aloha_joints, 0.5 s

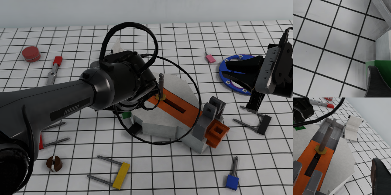R joints 0 100 -50 -72 -53 17, 412 -121 183, 55 79 -28, 81 -42 40, 15. L joints -37 114 -81 32 49 -73, 414 109 80, 48 16 -86, 32 -95 0, 22. Camera 17 48 581, 64 1 -77, -1 -100 -2
[-0.653, 1.982, -1.408, 0.562, 0.860, -1.281, 0.22, -0.002, 1.739, -0.868, -1.261, -0.920, 0.302, 0.15]

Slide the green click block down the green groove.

[-0.657, 1.984, -1.402, 0.567, 0.854, -1.288, 0.34, -0.001, 1.741, -0.873, -1.255, -0.913, 0.299, 0.15]
